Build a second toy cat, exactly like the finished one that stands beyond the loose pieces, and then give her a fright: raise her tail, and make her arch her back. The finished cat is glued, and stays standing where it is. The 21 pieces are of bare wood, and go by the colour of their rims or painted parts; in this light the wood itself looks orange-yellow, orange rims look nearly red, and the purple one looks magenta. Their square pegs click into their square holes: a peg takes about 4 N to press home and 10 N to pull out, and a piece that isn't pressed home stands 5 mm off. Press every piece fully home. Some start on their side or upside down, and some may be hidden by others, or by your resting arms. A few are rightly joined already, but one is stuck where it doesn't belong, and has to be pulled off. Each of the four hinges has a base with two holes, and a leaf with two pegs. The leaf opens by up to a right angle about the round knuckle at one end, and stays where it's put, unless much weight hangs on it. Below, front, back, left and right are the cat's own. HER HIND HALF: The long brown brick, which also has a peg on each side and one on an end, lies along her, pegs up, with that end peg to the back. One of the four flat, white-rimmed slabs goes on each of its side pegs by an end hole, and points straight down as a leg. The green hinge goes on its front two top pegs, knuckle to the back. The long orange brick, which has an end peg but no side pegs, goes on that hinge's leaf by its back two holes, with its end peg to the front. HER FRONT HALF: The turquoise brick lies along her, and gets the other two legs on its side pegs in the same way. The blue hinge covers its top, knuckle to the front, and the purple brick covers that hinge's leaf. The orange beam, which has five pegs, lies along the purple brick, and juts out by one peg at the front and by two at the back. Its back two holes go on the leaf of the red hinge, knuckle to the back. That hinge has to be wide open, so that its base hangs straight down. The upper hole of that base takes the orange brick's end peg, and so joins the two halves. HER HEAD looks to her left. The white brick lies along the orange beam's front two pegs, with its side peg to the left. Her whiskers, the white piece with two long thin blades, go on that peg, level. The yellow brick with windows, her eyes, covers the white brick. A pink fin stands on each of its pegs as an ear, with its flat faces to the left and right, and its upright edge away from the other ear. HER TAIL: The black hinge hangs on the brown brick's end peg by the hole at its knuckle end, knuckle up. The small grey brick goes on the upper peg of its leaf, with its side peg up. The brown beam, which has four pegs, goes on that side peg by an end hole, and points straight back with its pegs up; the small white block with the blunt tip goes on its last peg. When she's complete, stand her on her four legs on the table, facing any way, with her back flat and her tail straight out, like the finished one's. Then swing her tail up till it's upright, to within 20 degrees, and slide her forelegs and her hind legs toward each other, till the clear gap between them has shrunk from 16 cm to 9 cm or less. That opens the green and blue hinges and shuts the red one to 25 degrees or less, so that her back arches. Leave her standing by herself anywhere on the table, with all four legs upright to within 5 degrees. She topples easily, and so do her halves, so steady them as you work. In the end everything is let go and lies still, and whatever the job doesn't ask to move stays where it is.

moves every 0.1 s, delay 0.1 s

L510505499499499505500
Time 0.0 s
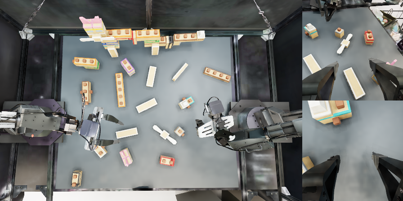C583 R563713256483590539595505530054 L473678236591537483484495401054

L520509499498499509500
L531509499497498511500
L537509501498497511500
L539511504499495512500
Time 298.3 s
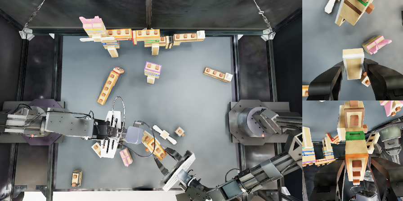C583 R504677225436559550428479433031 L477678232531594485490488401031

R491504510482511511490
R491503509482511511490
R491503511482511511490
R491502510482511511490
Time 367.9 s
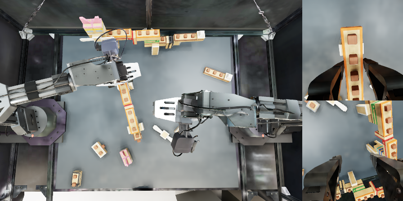C583 R513659258475597499403475505048 L479674290494598517597502524031

R498506499
R498506500
R498505500
R499503500
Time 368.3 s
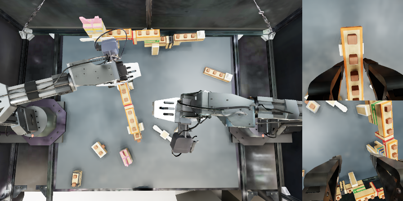C583 R513660258475597498403475505048 L479674290494598517597502524031

R499502500
hold
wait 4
L500500500500500500519
L500500501500500500519
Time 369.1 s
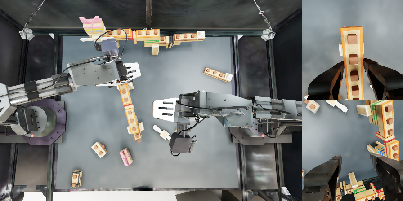C583 R513660258476597498403476506048 L479674290494598517597502524031

L500500500500500500516
hold
hold
hold
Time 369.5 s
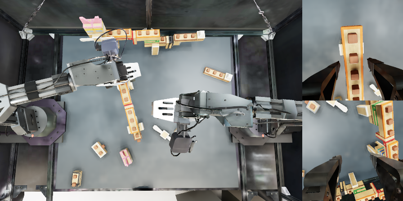C583 R513660258476597498403476506048 L479674290494598517597502524048

hold
L500491497
L501481494
L502473486500499497500
L503469478499500495500
L502470469499500493500
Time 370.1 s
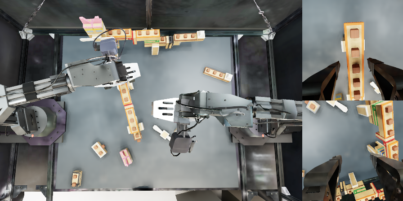C583 R513660258476597498403476506048 L478670287493598517597503525048

L500474464499500491500
L499480467499500492500
L495486465498500493500
L492490463497499493500
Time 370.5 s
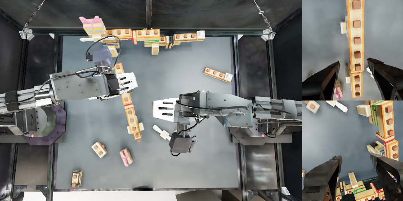C583 R513660258476597498403476506048 L478662276501599516597495525048

L491490459496500492500
L491493457495500493500
L490496458495500493500
L490499460495500494500
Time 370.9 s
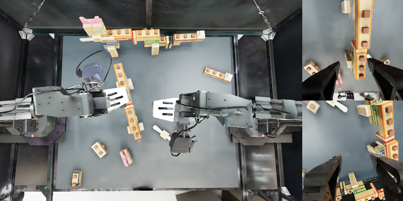C583 R513660258476597498403476506048 L476658265509599512596488527048

L495504460495499496500
L498510459494499498500
L500511464495499499500
L503516465495499501500
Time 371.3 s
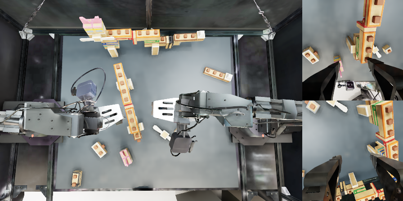C583 R513660258476597498403476506048 L474659250515599506594484530048

L507520466496499503500
L509524466496499505500
L509527466497499505500
L510527466497499505500
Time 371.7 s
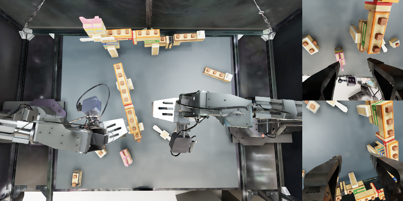C583 R513660258476597498403476506048 L475665240513599503594487532048

L511527465497499505500
L508517476498499503500
L506518477498498503500
L507521473498498504500
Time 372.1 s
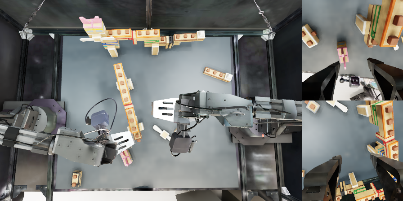C583 R513660258476597498403476506048 L478675229507600501594494534048

L507526468498498504500
L505517476498499502500
L503519478499499502500
L504524478499498503500
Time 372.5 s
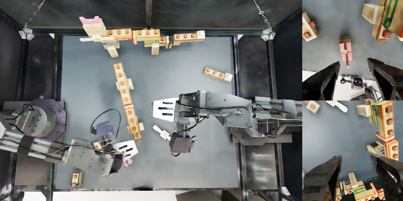C583 R513660258476597498403476506048 L479683221502600500593498536048

L503526477499498503500
L502524480498499502500
L502522486
L501520490499499502500
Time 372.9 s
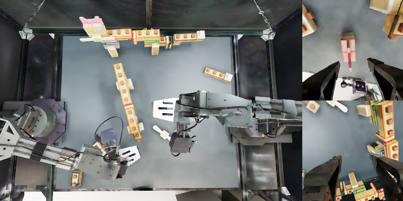C583 R513660258476597498403476506048 L481691215500600499593500538048

L498518492
L496516494
L496514496
L496513497
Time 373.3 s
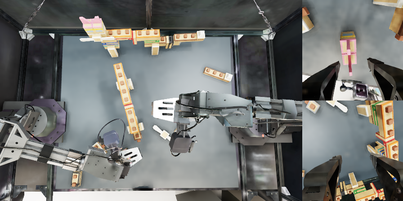C583 R513660258476597498403476506048 L481696213499600499592501538048

L496512497
L496512497
L496511498
L496509497
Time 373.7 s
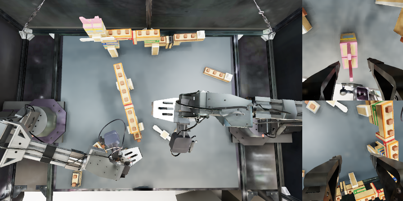C583 R513660258476597498403476506048 L481700213499600499592501538048

L496507498
L496505498
L496504499
L496503498
